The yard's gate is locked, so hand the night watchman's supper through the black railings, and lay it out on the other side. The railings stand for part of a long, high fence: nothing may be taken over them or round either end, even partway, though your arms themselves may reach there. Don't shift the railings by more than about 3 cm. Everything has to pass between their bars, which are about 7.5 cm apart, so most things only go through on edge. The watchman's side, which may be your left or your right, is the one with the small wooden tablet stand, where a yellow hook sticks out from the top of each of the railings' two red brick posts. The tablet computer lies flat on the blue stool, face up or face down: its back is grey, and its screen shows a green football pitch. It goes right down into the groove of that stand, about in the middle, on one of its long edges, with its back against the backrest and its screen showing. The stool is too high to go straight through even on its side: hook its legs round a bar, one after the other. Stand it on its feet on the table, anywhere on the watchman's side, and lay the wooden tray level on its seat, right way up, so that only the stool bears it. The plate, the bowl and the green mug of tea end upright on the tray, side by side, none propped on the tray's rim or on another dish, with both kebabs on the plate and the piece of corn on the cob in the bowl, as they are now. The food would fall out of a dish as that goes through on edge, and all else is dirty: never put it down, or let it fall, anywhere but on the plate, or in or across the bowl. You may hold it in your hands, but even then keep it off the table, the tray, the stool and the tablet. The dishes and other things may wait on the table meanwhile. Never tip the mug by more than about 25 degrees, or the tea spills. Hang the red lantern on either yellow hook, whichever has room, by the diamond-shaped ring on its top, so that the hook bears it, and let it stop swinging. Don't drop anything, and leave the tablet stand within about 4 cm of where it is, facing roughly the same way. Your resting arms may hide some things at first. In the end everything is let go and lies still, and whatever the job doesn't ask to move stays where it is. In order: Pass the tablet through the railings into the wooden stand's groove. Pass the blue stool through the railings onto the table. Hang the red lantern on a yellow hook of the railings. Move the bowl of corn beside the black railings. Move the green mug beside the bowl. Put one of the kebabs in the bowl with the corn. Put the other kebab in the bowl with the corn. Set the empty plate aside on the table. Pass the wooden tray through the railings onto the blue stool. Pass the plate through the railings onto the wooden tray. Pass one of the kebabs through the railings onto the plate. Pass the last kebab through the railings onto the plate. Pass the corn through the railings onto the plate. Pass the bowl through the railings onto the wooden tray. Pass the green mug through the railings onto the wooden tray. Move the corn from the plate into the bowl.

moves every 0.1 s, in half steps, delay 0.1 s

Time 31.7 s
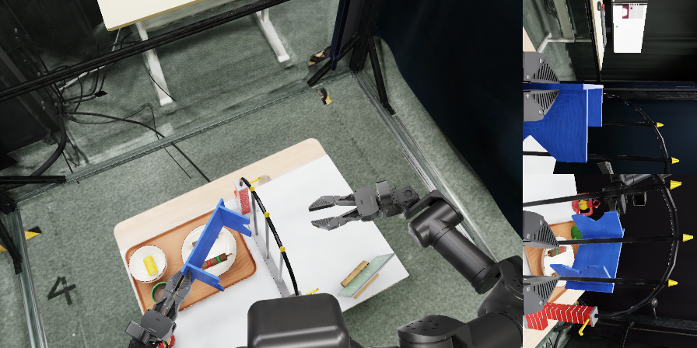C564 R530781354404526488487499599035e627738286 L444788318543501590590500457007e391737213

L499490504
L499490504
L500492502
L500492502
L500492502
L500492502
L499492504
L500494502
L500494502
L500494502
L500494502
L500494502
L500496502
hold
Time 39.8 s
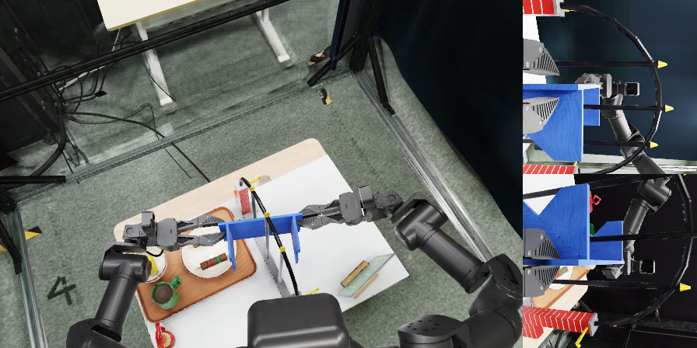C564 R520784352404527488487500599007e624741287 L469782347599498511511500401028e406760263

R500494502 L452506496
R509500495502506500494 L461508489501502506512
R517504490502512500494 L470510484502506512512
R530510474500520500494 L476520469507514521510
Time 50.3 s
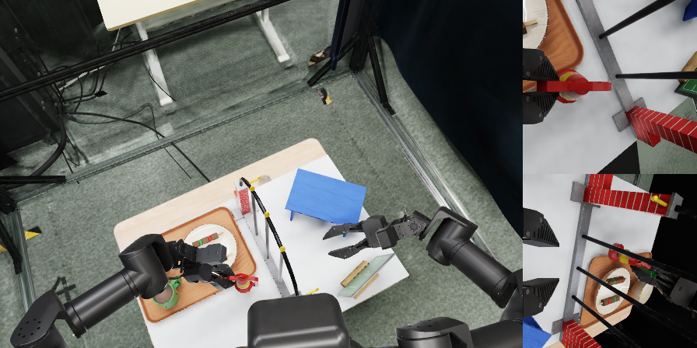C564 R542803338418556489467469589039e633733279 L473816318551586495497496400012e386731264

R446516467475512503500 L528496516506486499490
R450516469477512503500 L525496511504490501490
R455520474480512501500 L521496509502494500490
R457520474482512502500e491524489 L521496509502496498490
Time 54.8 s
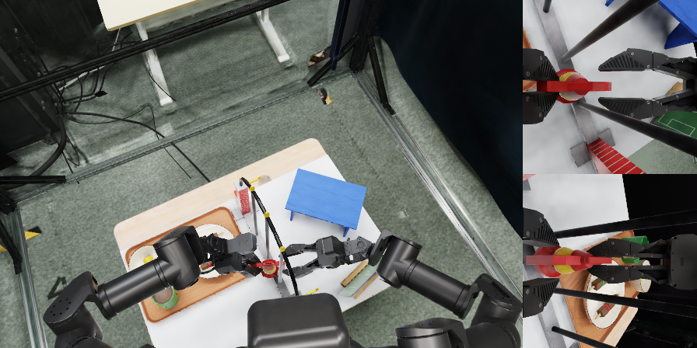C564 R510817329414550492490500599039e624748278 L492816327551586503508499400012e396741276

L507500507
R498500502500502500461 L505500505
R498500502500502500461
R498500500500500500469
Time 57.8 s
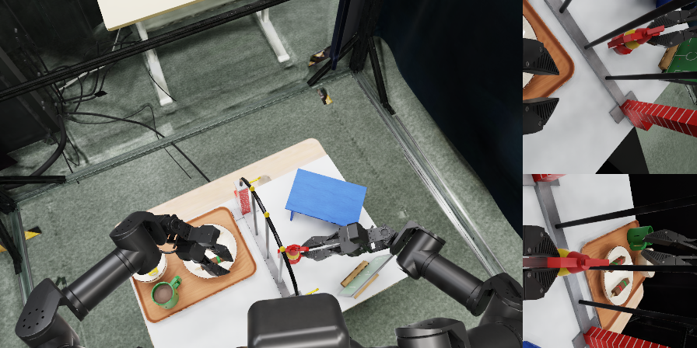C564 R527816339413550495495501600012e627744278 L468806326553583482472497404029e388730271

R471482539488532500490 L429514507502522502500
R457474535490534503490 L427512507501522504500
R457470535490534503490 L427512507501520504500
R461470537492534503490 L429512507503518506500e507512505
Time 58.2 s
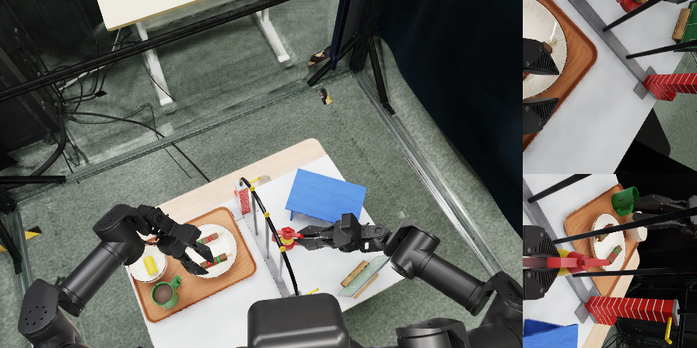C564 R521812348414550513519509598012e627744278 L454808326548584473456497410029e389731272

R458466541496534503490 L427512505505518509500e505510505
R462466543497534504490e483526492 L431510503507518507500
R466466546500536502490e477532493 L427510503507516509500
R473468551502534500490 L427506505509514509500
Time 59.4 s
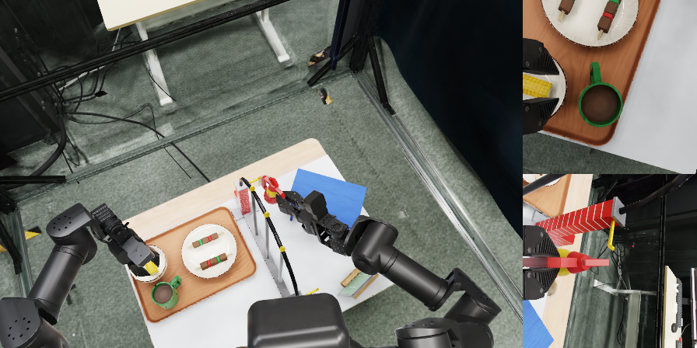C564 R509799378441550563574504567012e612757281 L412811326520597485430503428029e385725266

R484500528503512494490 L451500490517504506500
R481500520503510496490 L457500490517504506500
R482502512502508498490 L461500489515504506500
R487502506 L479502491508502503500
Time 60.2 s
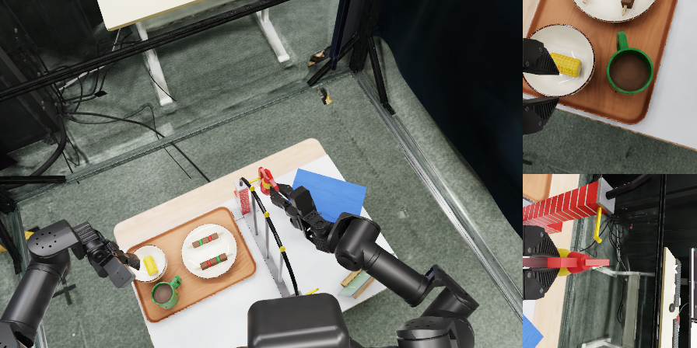C564 R505799384449550570581500559012e603762284 L398811324512599503426511433029e380718255

R496504497 L487506494506502501500
L487506494506500503500
L491508495504500503500
L495512495504502501500
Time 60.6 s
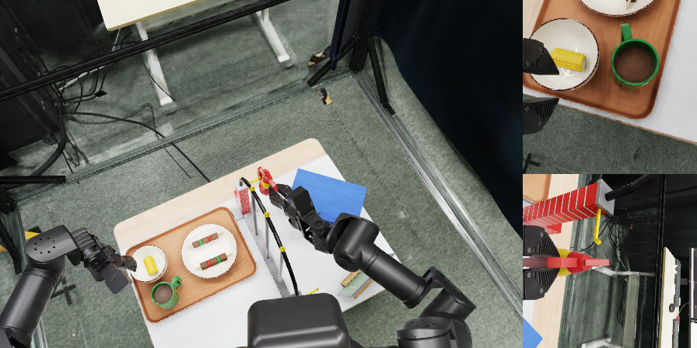C564 R504799384449550570581500559012e602763284 L396812323511599507425513435029e379716252

L495510495
L497506494
L499502496
L499502496
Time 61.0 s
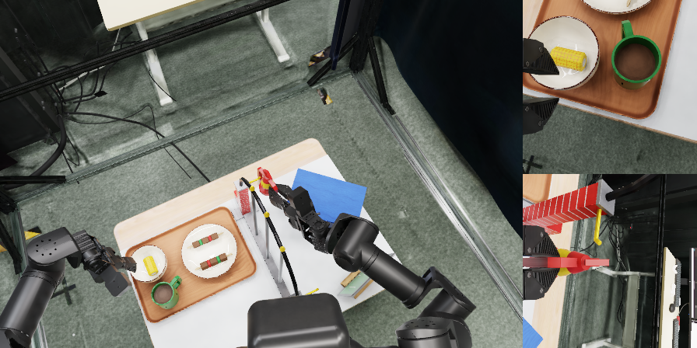C564 R504799384449550570581500559012e602763284 L395813323511599508425514436029e379716251

L499502496
L499502496
L497502496
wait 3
R491500495498502498490 L500514500
R479500491 L502524500
R467494488 L506534501
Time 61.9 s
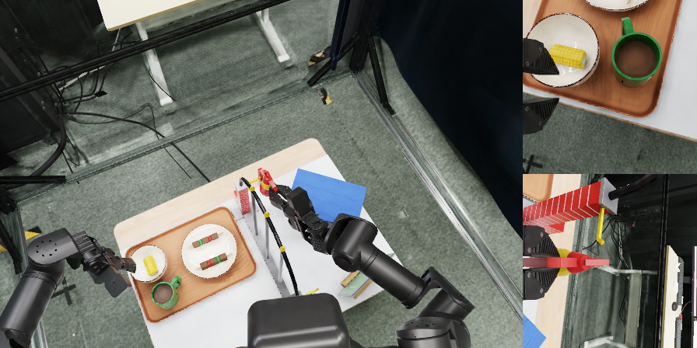C564 R504800383451551570582499558012e601763284 L395815323511599509425514435029e379717252

R469494488498500500490 L506538503
R471502488 L504542501
R469504488 L506540501
R477514489 L504536501
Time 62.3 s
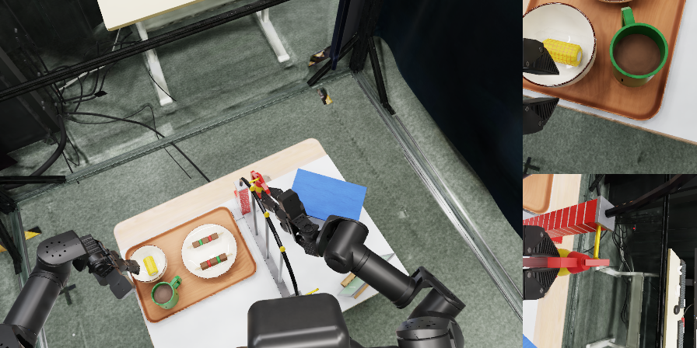C564 R498800381451552570582499557012e597765284 L395822323511599509425514436029e380719254

R479522489 L506532503
R487518492500498500529 L502518502500500500472
R495508495500498500529 L502506500500500500472
R501504496500500500525 L502502502500500500480
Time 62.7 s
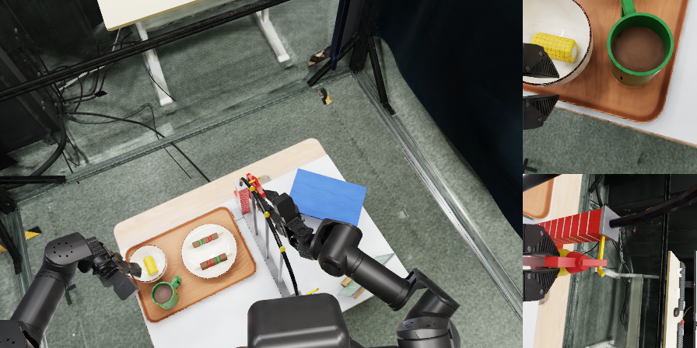C564 R495802380451552570582499558022e595766284 L396827323511599508425514436014e381722255

R503502496500500500511 L502502500500500500494
R508496489 L502502500500500500494
R512490483 L500502500500500500494
R517490480 L502484502
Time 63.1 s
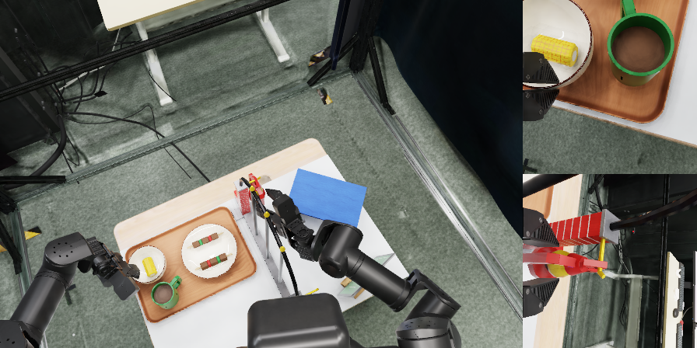C564 R495802379450551570582500558039e595766283 L396827323511599509425514436007e381722255

R517492480 L504466503
R516492482 L524454517498506500494
R514494484 L544454532498510498494
R512496487 L566464539501512496494
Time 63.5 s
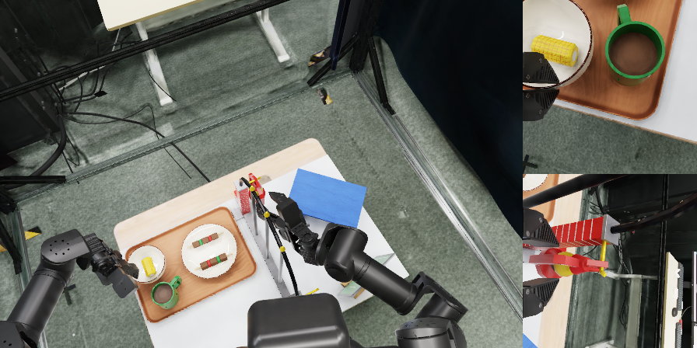C564 R497799375450551570582500558040e599765281 L398822323510599505423511437007e381721255

R509498489 L566470535499510496494
R507500493 L571476527499510496494
R506502497 L573478526498512498494
R504504499 L573480516498512498494
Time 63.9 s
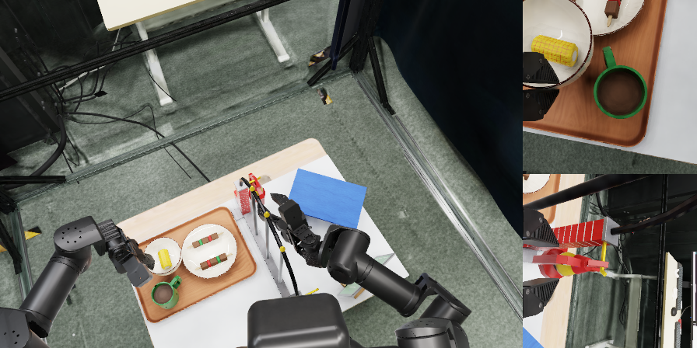C564 R498798374450551570582500558040e600765280 L411817328512599502419511442007e383723261

R504504499 L577482514501514496494
R504504499 L574486506498514498494
R502504498 L579488500498516498494e516526520
R502504498 L575490494500518498494e514526516
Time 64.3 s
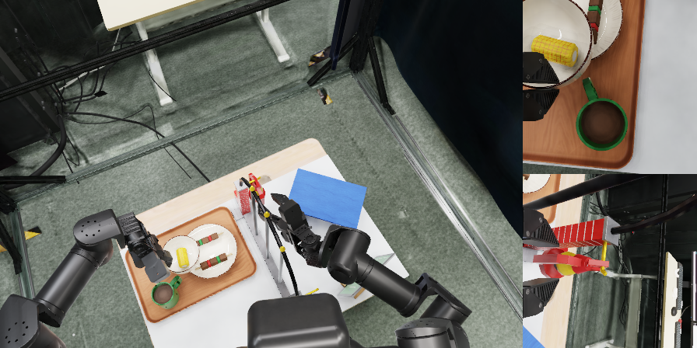C564 R499798374450551570582500558040e600765280 L425814329513599499414511450007e385726265

L576492492500518498494
L575494486500518498494
L575496484500520498494
L572498477500522500494
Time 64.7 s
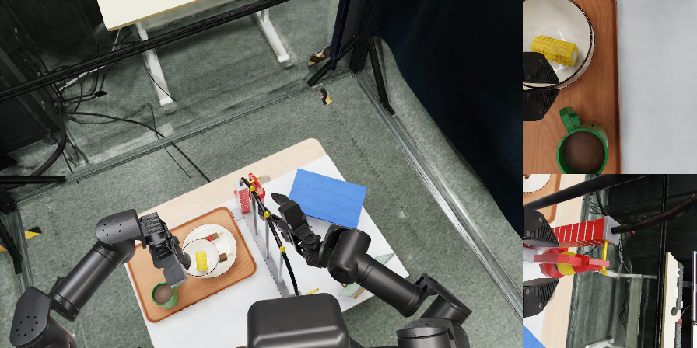C564 R499798374451551570582500558040e600765280 L439813327514599497409511460007e388730269

L572498475500522498494
L570500471500524498494
L566502470502526500494
L567504468502528498494
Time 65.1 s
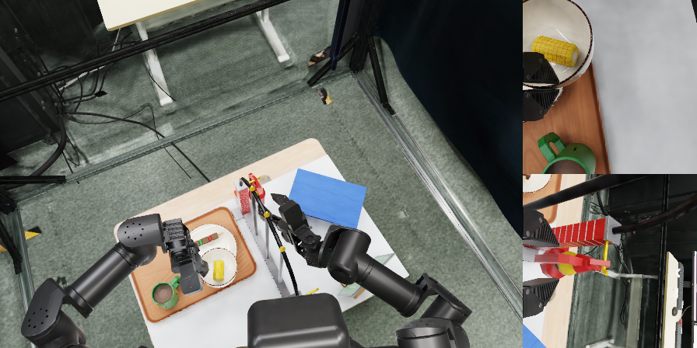C564 R499798374451552570582499558040e600765280 L452814322513599495404511475007e391734272

L565504468502528498494
L558506469502528498494
L557506469502530498494
L550508472504530499494
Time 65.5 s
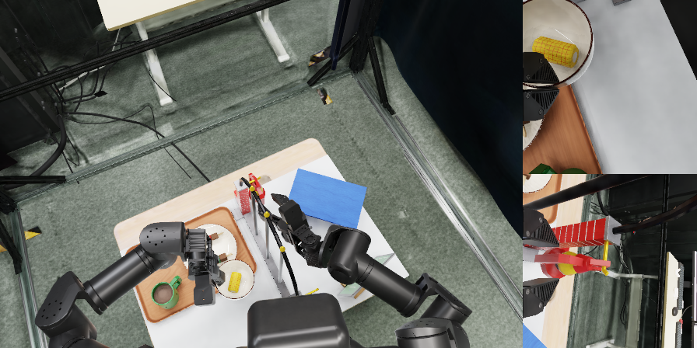C564 R499798373451552570582499558040e600765280 L463815316512599495401512495007e395738276

L548508474504528497494
L541510477503526496494
L537512483503526496494
L525508491502516498494
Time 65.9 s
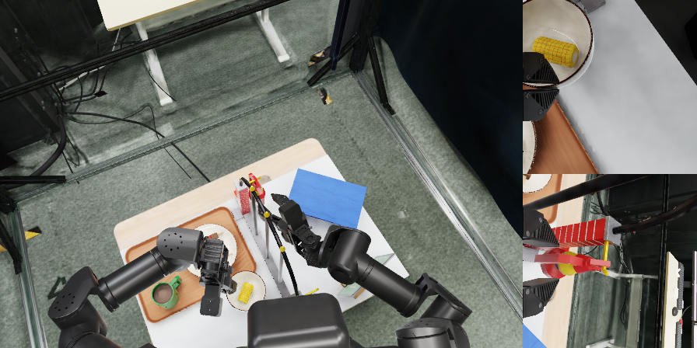C564 R499798373451552570582499558040e600765280 L471818311512599495402513515007e398741279

L519508494502512498494
L517508496502514498494
L517508494500514498494
L512510498502510498494
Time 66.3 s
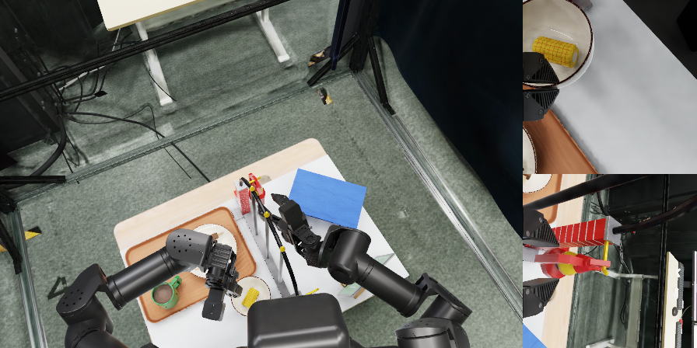C564 R499798373451552570582499558040e600765280 L475820309512599495404513525007e401743281

L510510501502508498494e512514502
L510508499500508500494
L508508501
L506510503502504498494
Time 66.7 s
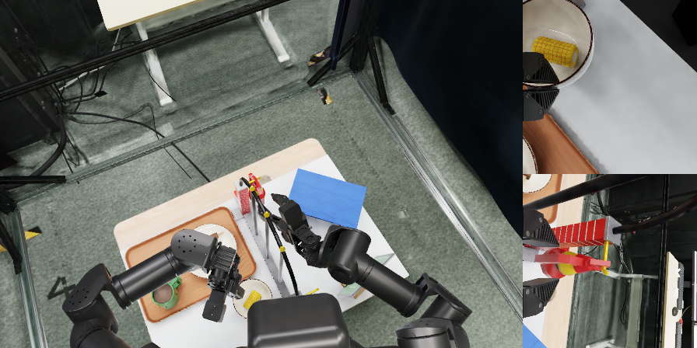C564 R499798373451552570582499558040e600765280 L476822308512599495406513530007e403745281

L504508501
L504500499
L504498501
L504498501
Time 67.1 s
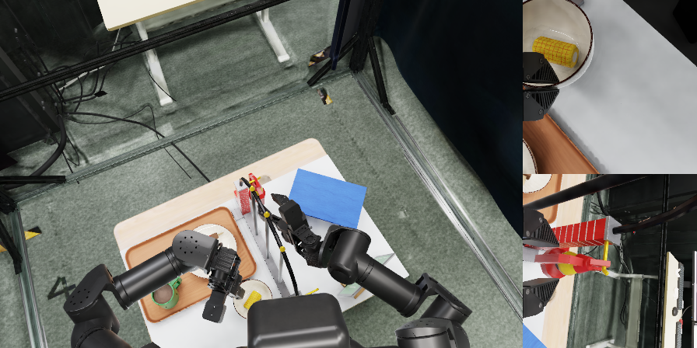C564 R499798373451552570582499558040e600765280 L476823308512599495406513532007e404745281

L504498501
L504498501
L504498501
L504498503
L504498503
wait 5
L500510502
L502520502498500498494
L500526498
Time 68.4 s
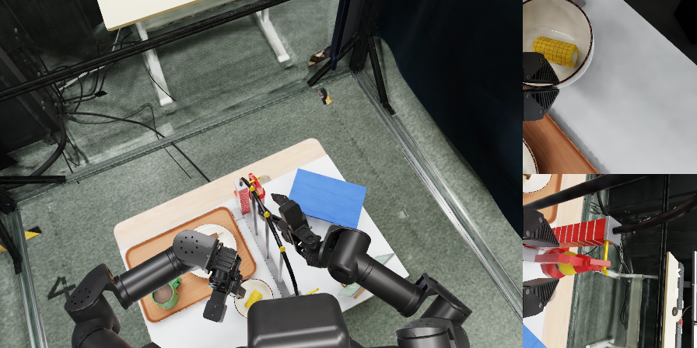C564 R499798373451552570582499558040e600765280 L477824309513599495406514532007e404746282

L501528496498500498494
L501516496498500498522
L501506496498500500522
L498500498500500500519
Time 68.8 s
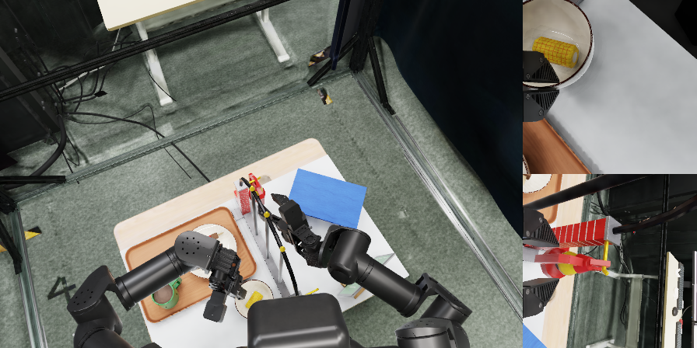C564 R499799373451552570582499558040e600765280 L477828309515599495406516531014e405747281

L496502497500500500508
L494486499
L490470499
L479452505500498502540
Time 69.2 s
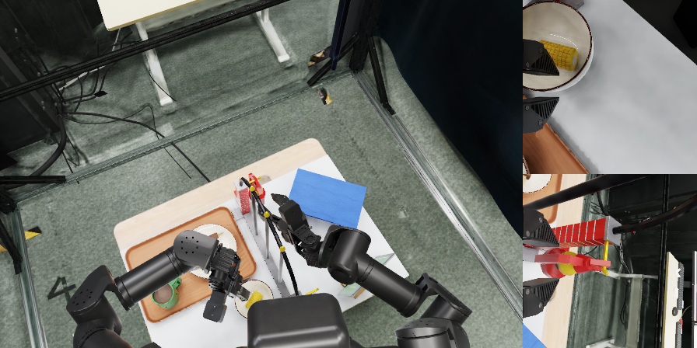C564 R499799373451552570582499558040e600765280 L477826308516599494407517531027e404746281

L469442506499494504540
L448458509497490504540
L435478506497488504540
L425492504495486505529
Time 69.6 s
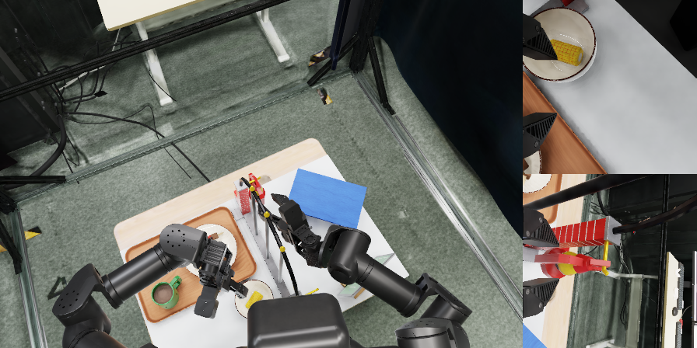C564 R499799373451552570582499558040e600765280 L471816309515599493405516527070e399741280

L429494503495486505518
L427494505495484507507
L427494505493484507500
L425494504495484507500
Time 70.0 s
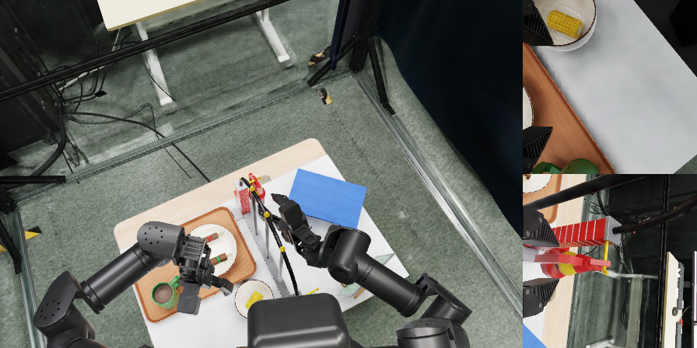C564 R499799373451552570582499558040e600765280 L457815310513599490402514516094e393736275

L425492504495482507500
L429490503495484507500
L431490505495484509500
L435488504495486507500
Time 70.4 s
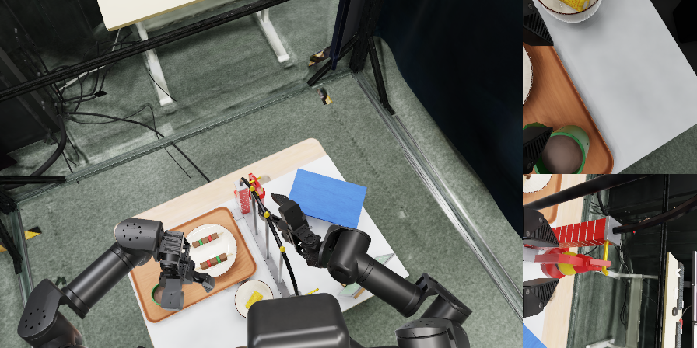C564 R499799373451552570582499558040e600765280 L444813311510599487401510504094e389731271

L437488502495486507500
L443490503497486508500
L447490501497488508500
L452492500497490508500
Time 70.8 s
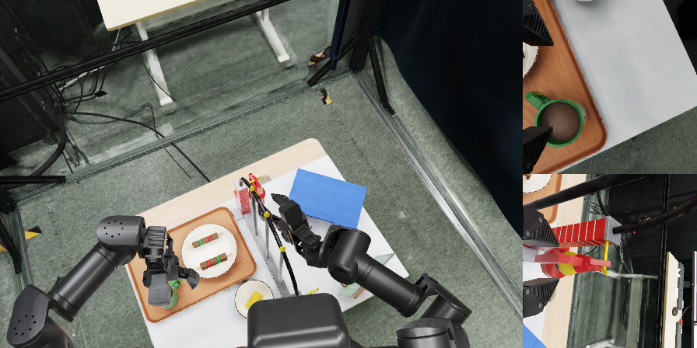C564 R499799373451552570582499558040e600765280 L433810311507599485400506495094e386728268

L458492500497490506500
L472496498497494504500
L474498499497494506500
L474500497497494506500
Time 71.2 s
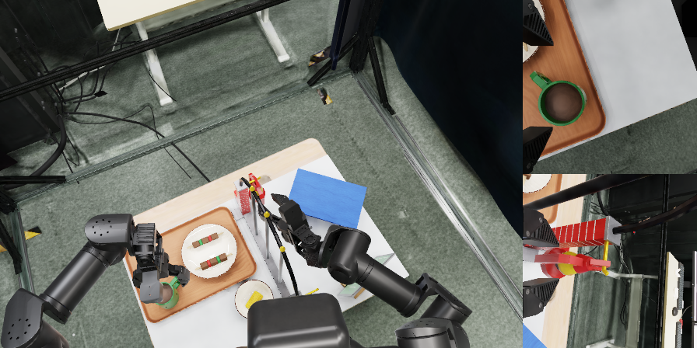C564 R499799373451552570582499558040e600765280 L427809312505599484401503489094e385726266

L474500497497494504500
L478502497497496504500
L478506495497496504500
L482506496
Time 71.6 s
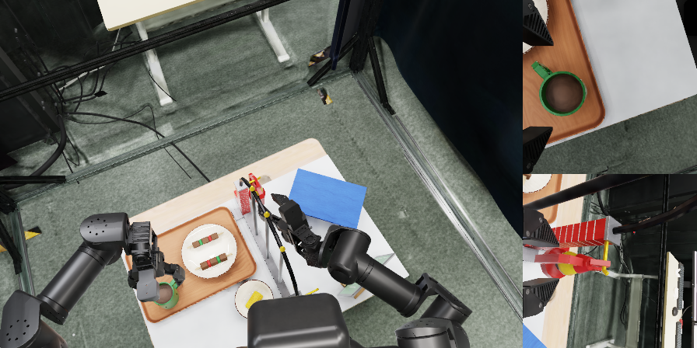C564 R499799373451552570582499558040e600765280 L424809312504598483401501486094e385725266

L487510494497496504500
L489514492
L493512493
L495506493
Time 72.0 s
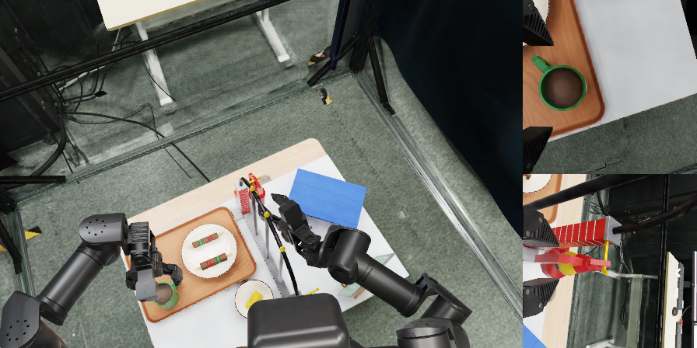C564 R499799373451552570582499558040e600765280 L422810312503598482401500484094e385726266

L497504496
L497504496
L497504496
L497504496
L499504496
L499502496
L499502496
L499502496
L499502496
L499502496
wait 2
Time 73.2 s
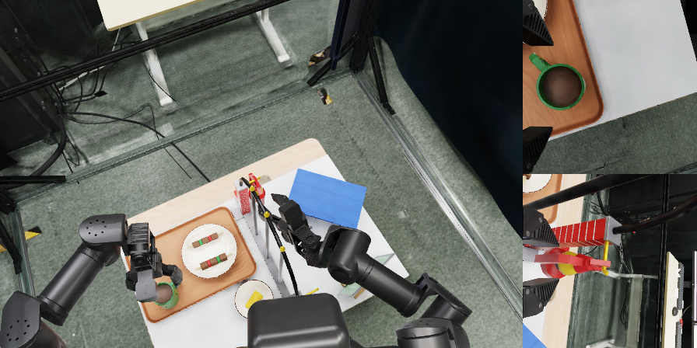C564 R499799373451552570582499558040e600765280 L421810311502598482401499484094e385726266

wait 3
L500512498
L501526496
L503536492
L505540493
L503540492
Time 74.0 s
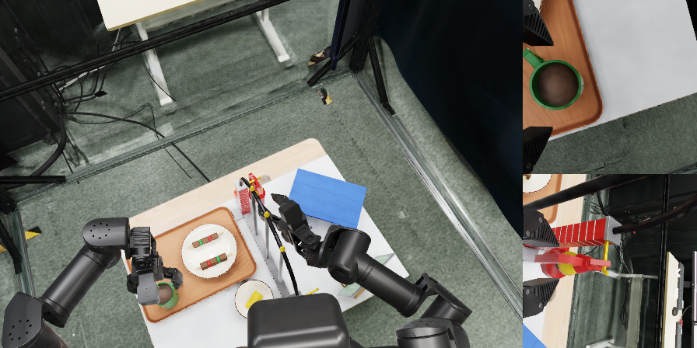C564 R499799373451552570582499558040e600765280 L421816310502598482401499484094e385727266

L503540492
L505540493
L505542493
L505538493
